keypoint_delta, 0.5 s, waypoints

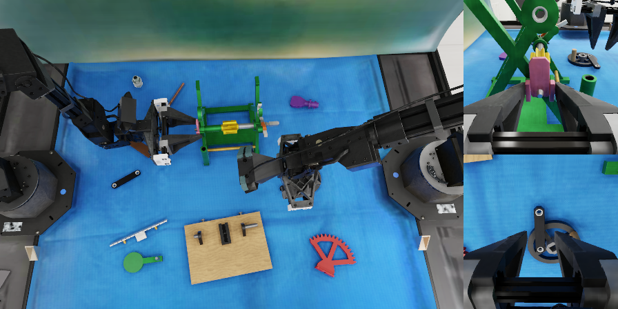R 130 702 204, -1 100 6, -10 -6 99, 29. L -84 681 326, 100 -1 8, 8 0 -100, 30. Camera 771, 0 93 36, 100 0 0

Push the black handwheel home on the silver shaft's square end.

R499520503505500489502503498 L500500500499500507501500493
